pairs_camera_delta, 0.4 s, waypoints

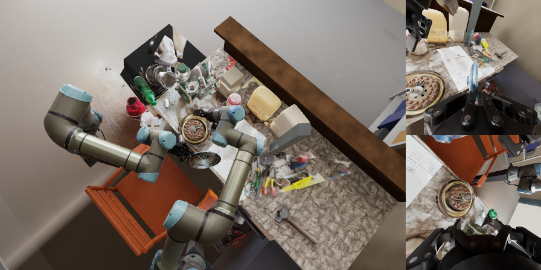R -14 -107 1221, -54 -4 84, -81 -23 -54, 88. L -60 107 1173, 67 35 65, 10 83 -55, 7. Camera 1381, 0 -26 -96

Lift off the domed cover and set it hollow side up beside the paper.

R: position x=-11 y=+9 z=+10 rotation rx=-2.5 ry=+6.8 rz=-7.9 | L: position x=+17 y=+10 z=+21 rotation rx=-14.8 ry=+1.1 rz=-23.6 grip=-7
